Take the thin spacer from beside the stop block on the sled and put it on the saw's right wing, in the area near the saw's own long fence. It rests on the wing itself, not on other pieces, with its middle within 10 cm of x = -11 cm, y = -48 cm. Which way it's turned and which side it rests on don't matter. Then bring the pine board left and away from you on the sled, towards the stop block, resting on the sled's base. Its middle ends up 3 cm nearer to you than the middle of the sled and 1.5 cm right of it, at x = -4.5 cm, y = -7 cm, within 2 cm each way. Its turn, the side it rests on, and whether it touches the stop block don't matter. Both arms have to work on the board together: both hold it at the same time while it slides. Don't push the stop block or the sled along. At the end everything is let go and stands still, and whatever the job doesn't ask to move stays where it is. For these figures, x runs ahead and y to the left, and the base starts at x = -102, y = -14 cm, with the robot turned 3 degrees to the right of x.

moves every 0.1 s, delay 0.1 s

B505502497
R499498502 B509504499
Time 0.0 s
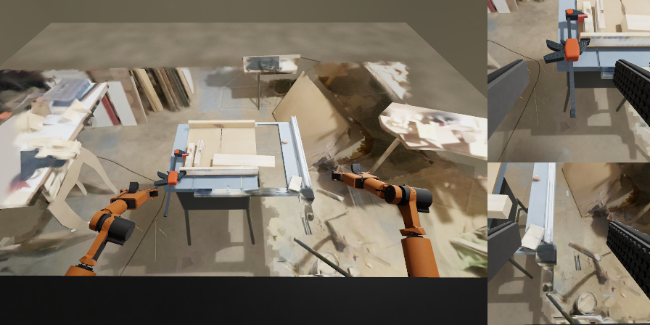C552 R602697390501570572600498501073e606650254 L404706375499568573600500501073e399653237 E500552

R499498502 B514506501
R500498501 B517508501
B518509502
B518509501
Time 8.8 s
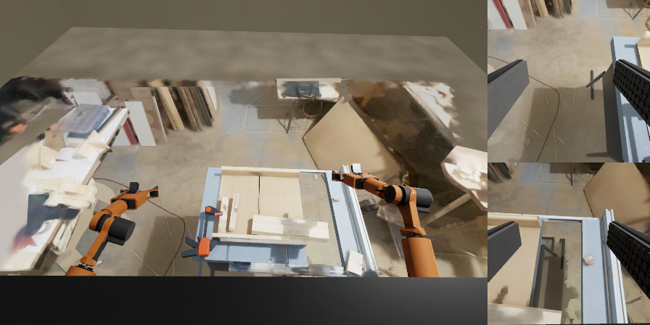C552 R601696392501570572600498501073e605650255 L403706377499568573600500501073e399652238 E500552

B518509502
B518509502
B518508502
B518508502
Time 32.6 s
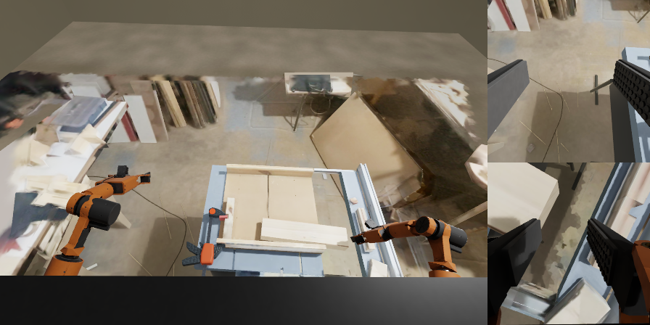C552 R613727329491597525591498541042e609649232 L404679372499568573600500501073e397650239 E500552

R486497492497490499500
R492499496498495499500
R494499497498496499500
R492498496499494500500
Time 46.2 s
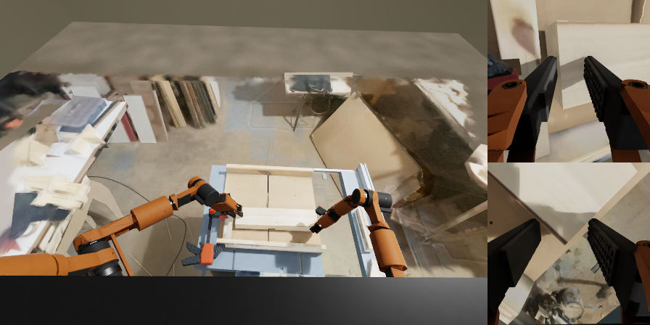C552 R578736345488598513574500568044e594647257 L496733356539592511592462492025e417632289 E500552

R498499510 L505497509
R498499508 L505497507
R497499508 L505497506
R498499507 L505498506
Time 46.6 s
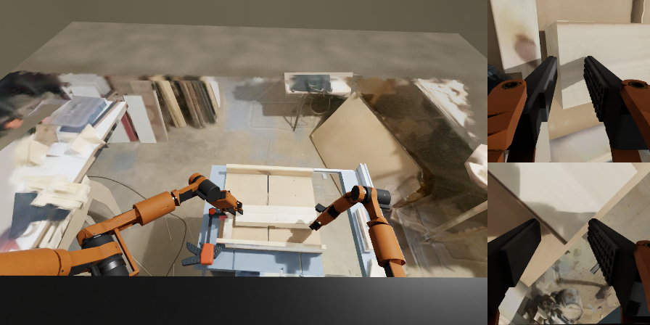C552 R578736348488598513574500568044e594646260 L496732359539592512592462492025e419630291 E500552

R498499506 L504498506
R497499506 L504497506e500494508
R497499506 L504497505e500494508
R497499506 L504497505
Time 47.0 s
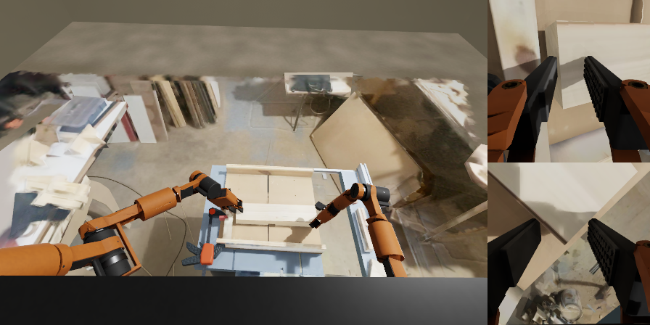C552 R578736350488598513574500567044e594645263 L496732361539591512592462492025e420628294 E500552

R497499506 L504498505
R498499506 L505498505
R498499505 L505498504
R497499505 L504498504
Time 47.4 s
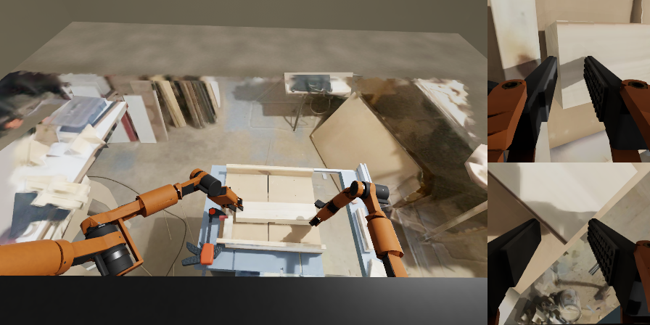C552 R578736352488598513574500567044e594645265 L496732363539592512592462492025e422626296 E500552

R497500505 L504498505
R497499506 L504497505
R497499506 L505497505
R498499504 L504498503
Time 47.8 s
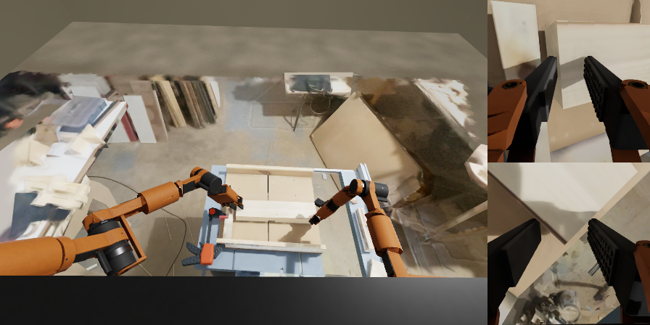C552 R578736354488598513574500567044e594644266 L496732365539591512592462492025e423625297 E500552

R497499502 L504498501
R497499501 L504498500
R497500501 L504498500
R497500501 L504498500
R497499501 L503498501
R497499501 L503499500
R497499501 L504498500
R497499501 L504498500
R497500501 L504498501
R497499501 L504498501
R497499501 L503499500
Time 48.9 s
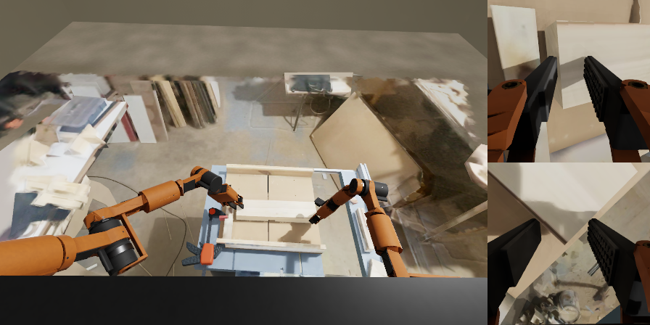C552 R579736354488598513574499568044e594644267 L497732365539591512592462492025e424624297 E500552

R497500502 L503500500
R497500501 L504501500
R497500501 L503502500
R498500501 L503502500
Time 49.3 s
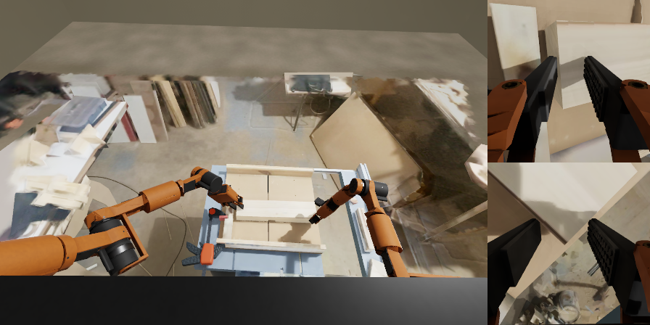C552 R578736354488598513574500568043e594644267 L497733365539591512592462492025e424624297 E500552

R499500501 L502502501
R500500501 L501502501
R500500500 L500500500
R500500500 L500500500
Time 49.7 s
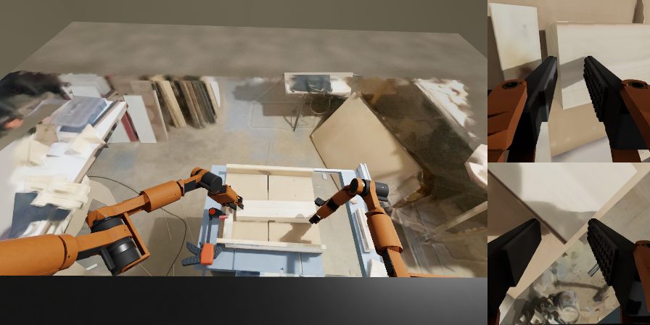C552 R579736354488598514574500568043e594644267 L497734365540591512592461492025e425624298 E500552

hold
hold
hold
R499500500500500500527 L502499500500500500519
R499500501500500500527 L502499500500500500519
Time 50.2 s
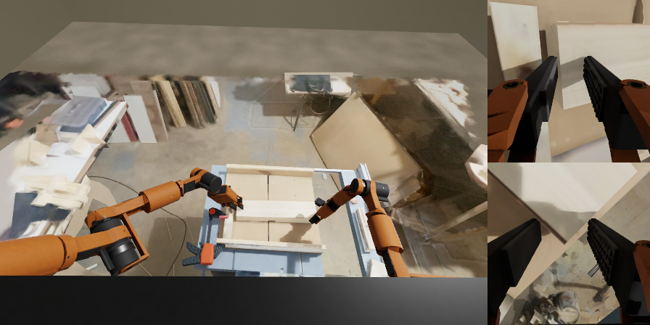C552 R578736354487598514573500568050e594644266 L497733365540591512592461492030e424624298 E500552

R499500501500500500519 L502500500500500500513
hold
hold
hold
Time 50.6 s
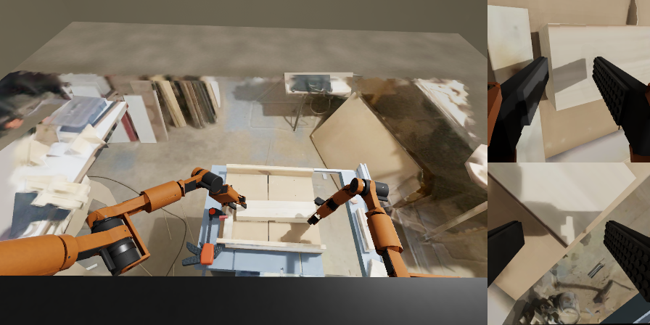C552 R578736355487598514573500568069e594644266 L498733365540591512591460491042e424624297 E500552

hold
R502494499 L498494500
R503488498 L497488500
R504476498 L496476500
R504465498 L496465500
R503455496 L495457497
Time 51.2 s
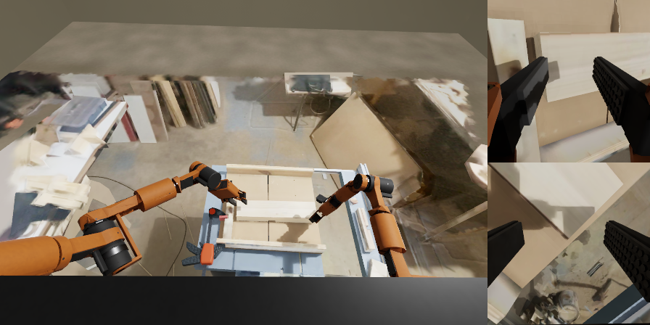C552 R579725354487598514573500568069e595644266 L498721366541590512591459492042e417625297 E500552

R502449494 L494450493
R502448491 L494449489
R501449488 L495450487
R500472493 L497473492
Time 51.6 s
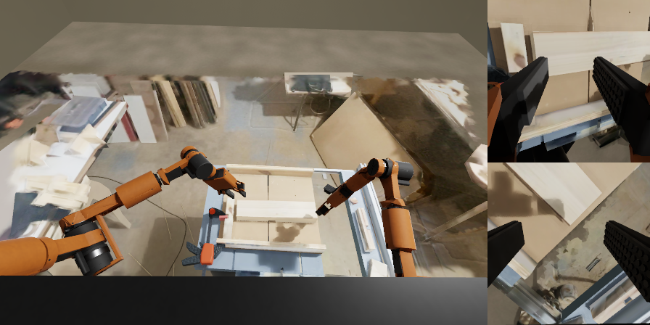C552 R579702350487598514573500568069e596644266 L497698361541590512591459492042e409627297 E500552

R500494499 L498496498e502504496
Le504504496
hold
hold
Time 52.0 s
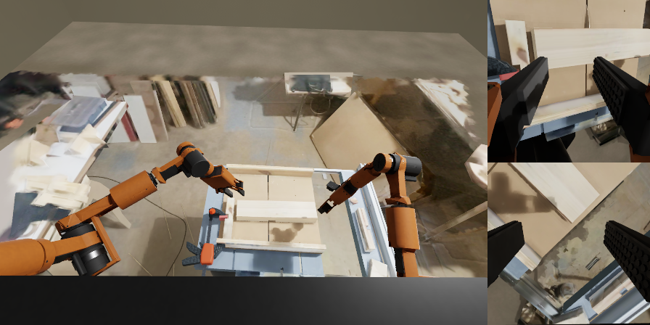C552 R579700350487598514573500569069e596644266 L496697361541591512591460492042e407627296 E500552

hold
hold
hold
hold
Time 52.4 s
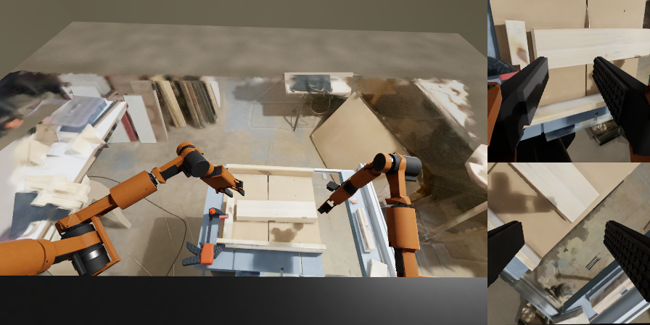C552 R579700350487598514573500568069e596644266 L496697361541591512591460492042e407627296 E500552

hold
hold
hold
hold
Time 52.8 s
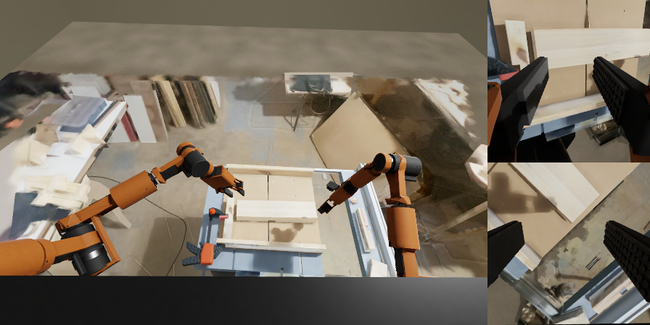C552 R579700350487598514573500568069e596644266 L496697361541591512591460492042e407627296 E500552

hold
hold
hold
hold
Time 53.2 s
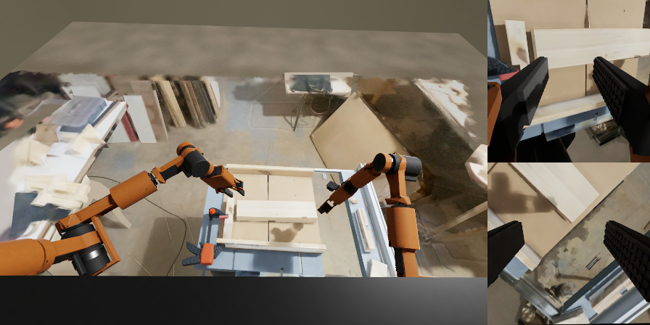C552 R579700350487598514573500568069e596644266 L496697361541591512591460492042e407627296 E500552

done
